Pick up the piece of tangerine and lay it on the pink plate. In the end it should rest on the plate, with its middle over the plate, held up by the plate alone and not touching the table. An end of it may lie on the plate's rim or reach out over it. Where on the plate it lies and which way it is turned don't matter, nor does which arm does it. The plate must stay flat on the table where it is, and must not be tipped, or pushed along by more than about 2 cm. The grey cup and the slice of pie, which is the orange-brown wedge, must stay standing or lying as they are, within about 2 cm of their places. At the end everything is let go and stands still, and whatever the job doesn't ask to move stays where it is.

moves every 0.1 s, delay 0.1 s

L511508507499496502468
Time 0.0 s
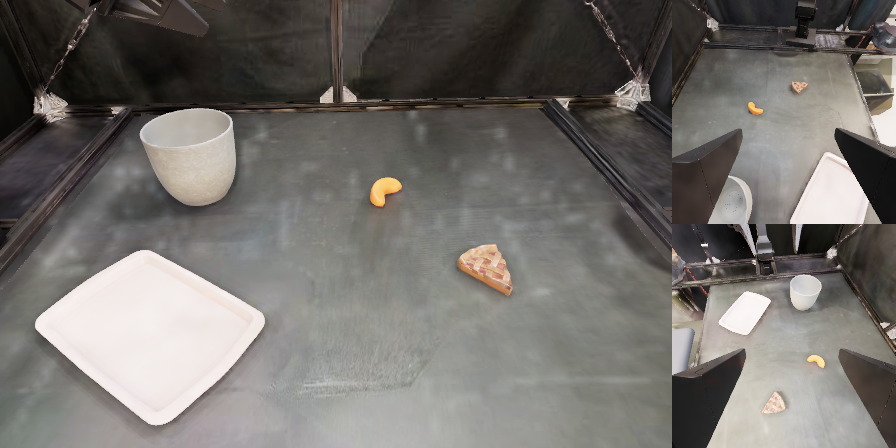C538 R535516355426565514518499598086 L473526360575566503504499400087

L523515512497492503468
L535530520494484507483
L541538523492479510505
L542547525492474512500
L541549523493473512500
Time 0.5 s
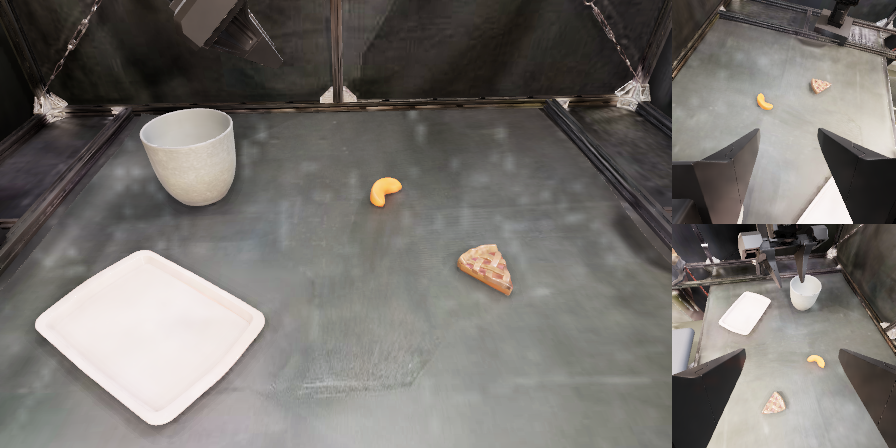C538 R535516355426565514518499598086 L489542370562577516533493406053

L539552522494472511500
L538552522495472511500
L537552521497474509500
L536550521499476507500
L531543518500482505500
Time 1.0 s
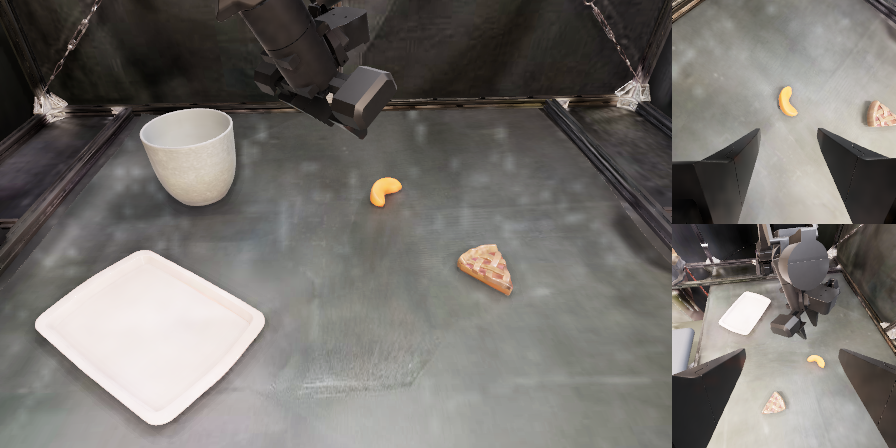C538 R535516355426565514518499598086 L508569381536587534573497432054

L525536516500487503500
L518525511500493502500
L515517508500497500500
L507508504
L503502502
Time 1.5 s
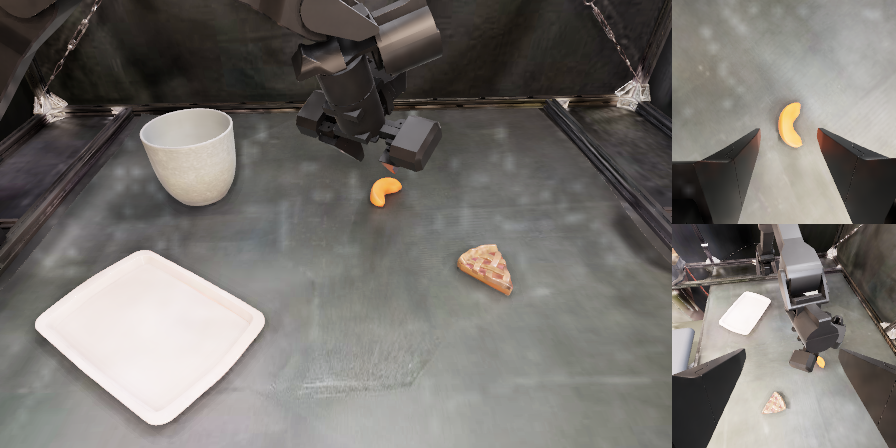C538 R535516355426565514518499598086 L516582386528588539581500441054

hold
hold
hold
hold
L501514501
L502525503
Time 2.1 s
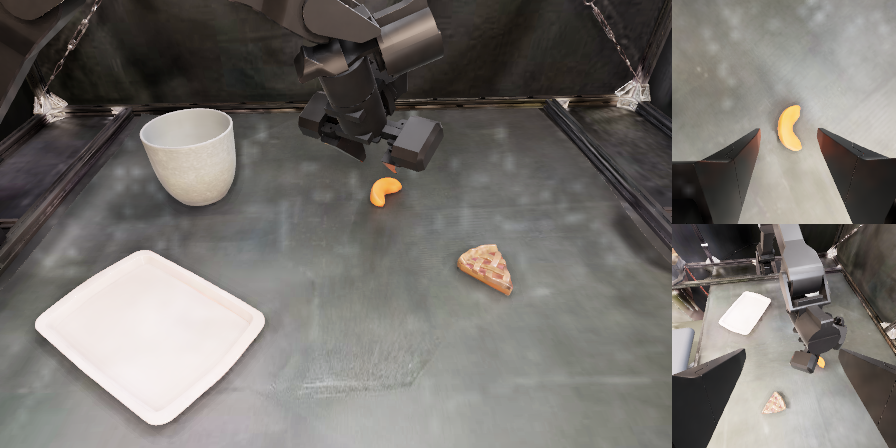C538 R535516355426565514518499598086 L516582386529588539581499441054

L503529504
L503524505500499500500
L502515503
L501510501
L501504501
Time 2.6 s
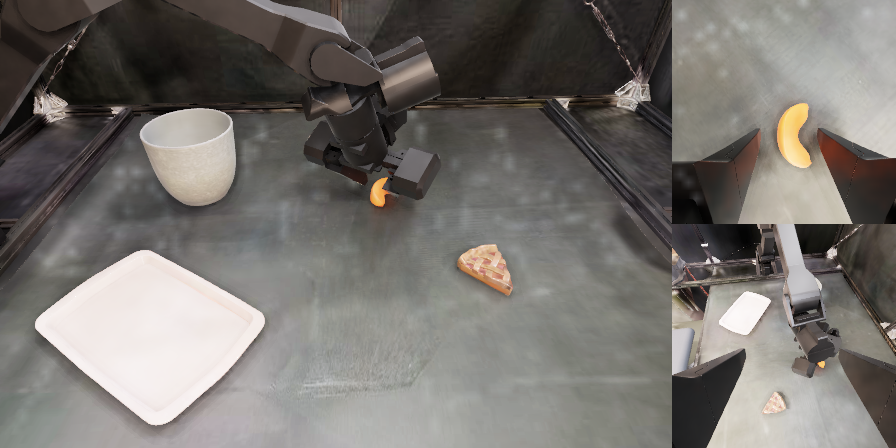C538 R535516355426565514518499598086 L517593388528588539581500441054

L501501500
hold
hold
hold
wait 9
L499501500500500501479
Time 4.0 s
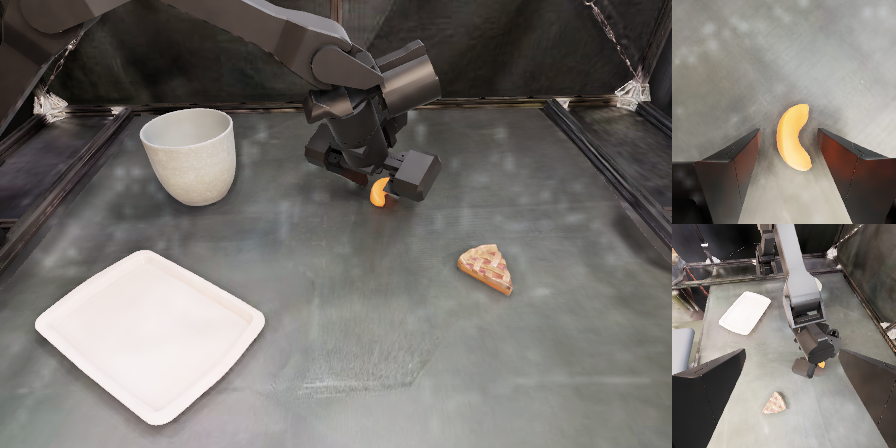C538 R535516355426565514518499598086 L517593388528588539581500442054

L500499500500500500479
L500501500500500500478
hold
L499501500500500500475
L499501500500500500479
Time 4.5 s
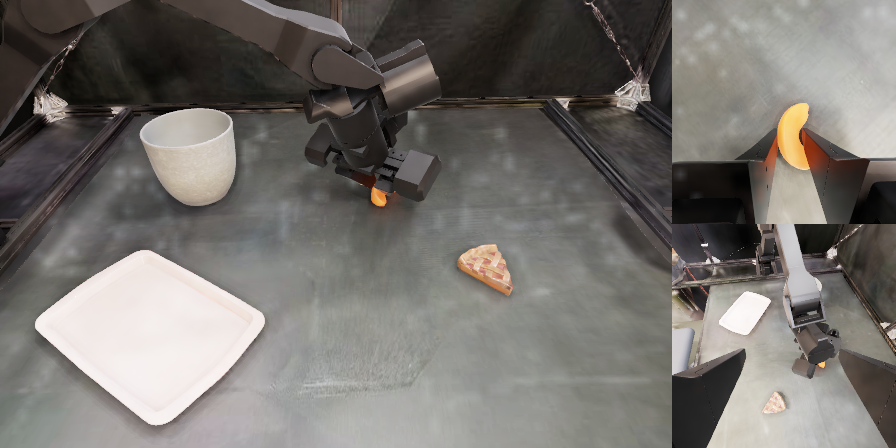C538 R535516355426565514518499598086 L517593388528588539581500442020

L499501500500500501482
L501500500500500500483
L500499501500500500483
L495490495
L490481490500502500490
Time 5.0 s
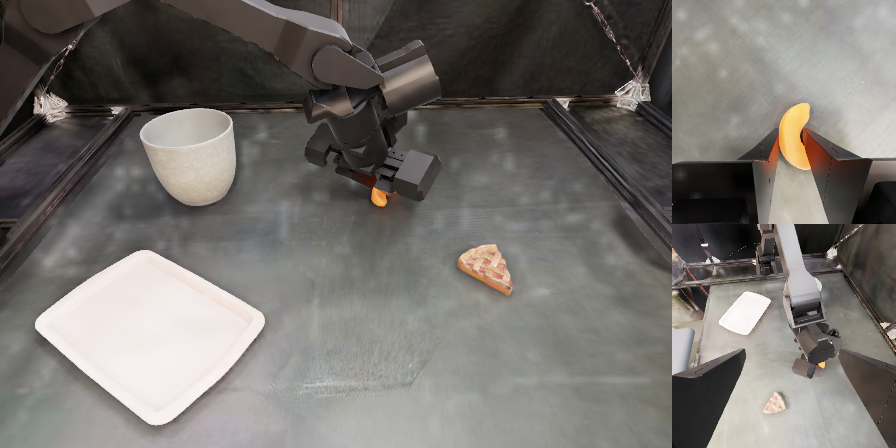C538 R535516355426565514518499598086 L516593388528588539581501442019

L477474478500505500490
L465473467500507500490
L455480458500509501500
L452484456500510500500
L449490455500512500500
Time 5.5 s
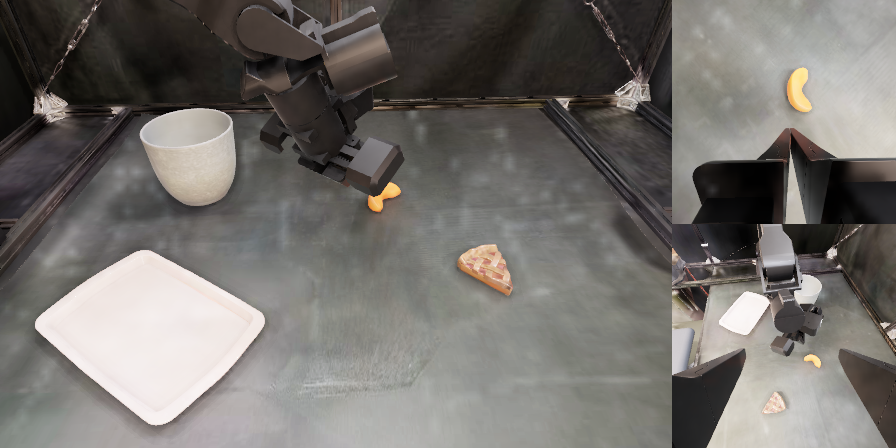C538 R535516355426565514518499598086 L499581371532588535573501432000

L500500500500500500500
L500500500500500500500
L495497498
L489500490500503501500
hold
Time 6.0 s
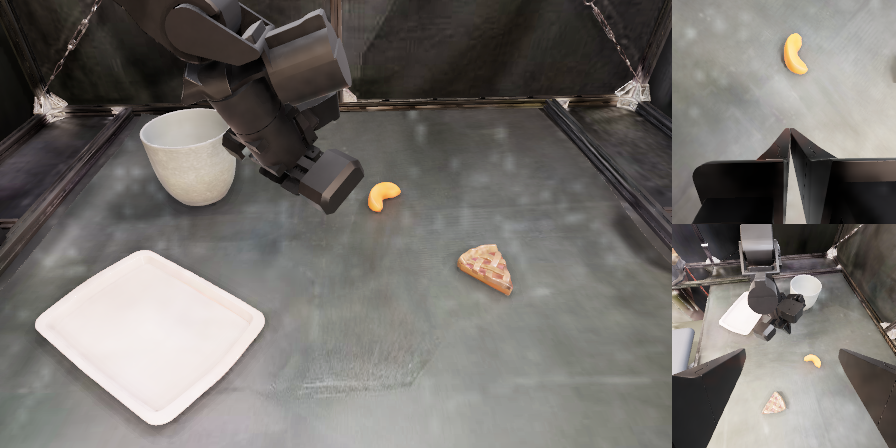C538 R535516355426565514518499598086 L494580366533588533570501428000

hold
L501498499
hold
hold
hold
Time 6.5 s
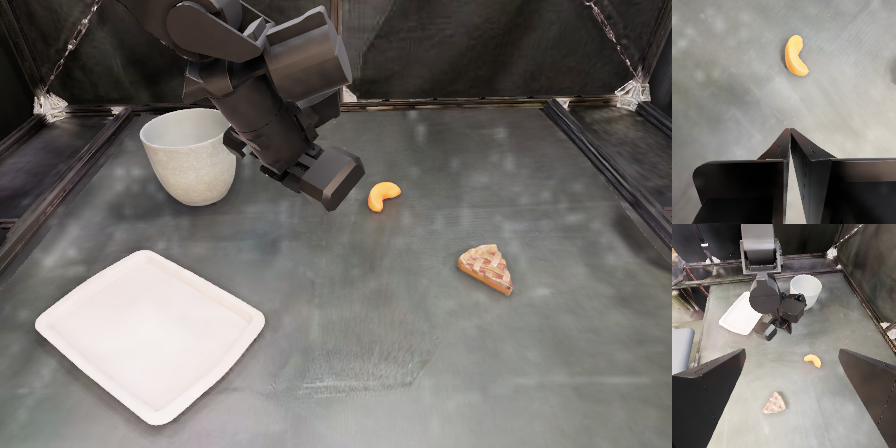C538 R535516355426565514518499598086 L494580366533588534570501429000

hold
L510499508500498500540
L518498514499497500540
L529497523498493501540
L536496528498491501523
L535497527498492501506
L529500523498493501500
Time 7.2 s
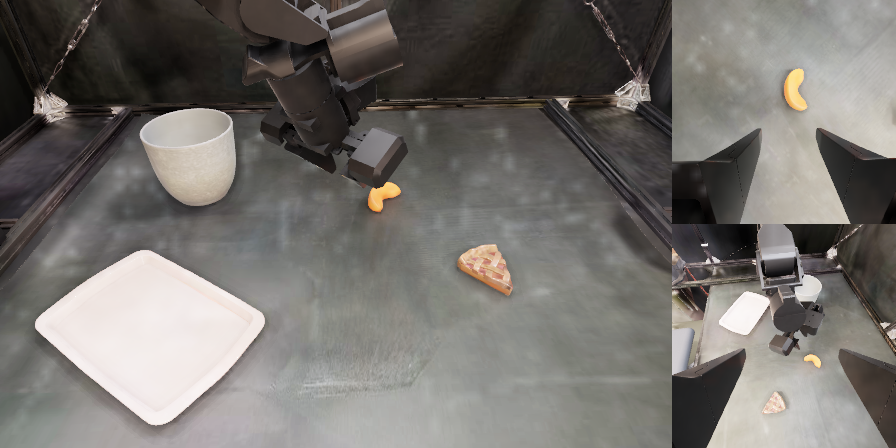C538 R535516355426565514518499598086 L508579378528589535578500437055

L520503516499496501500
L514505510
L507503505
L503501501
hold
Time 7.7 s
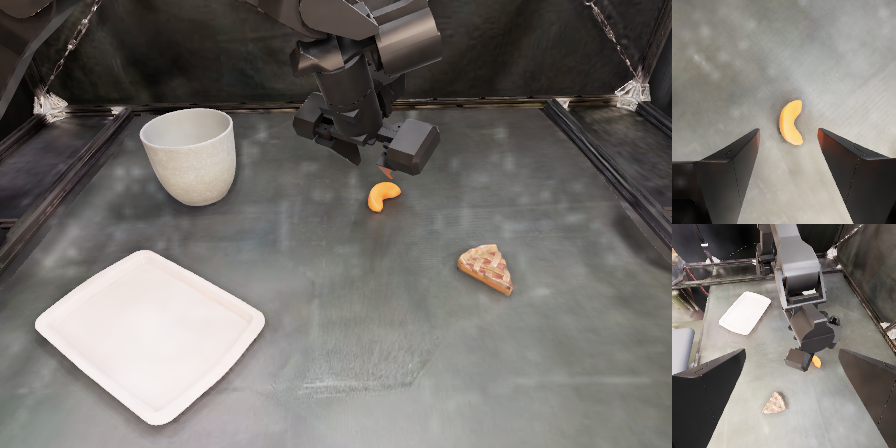C538 R535516355426565514518499598086 L514581382526590535580501440055

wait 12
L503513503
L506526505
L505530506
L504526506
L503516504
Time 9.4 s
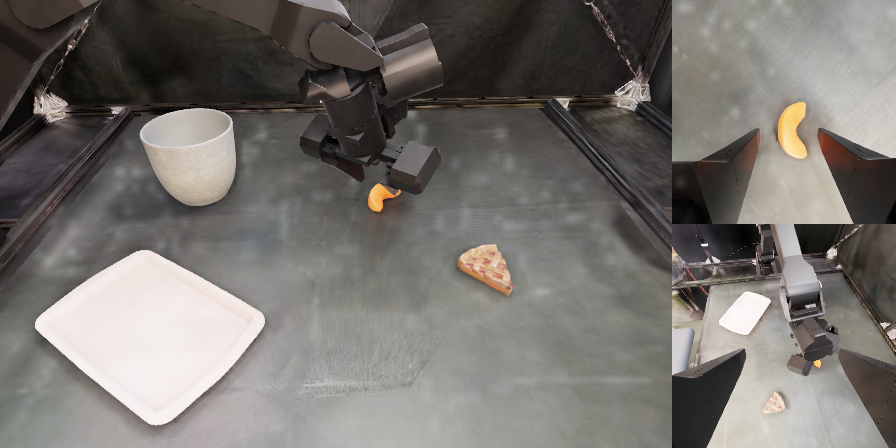C538 R535516355426565514518499598086 L516591384526590535580500440055

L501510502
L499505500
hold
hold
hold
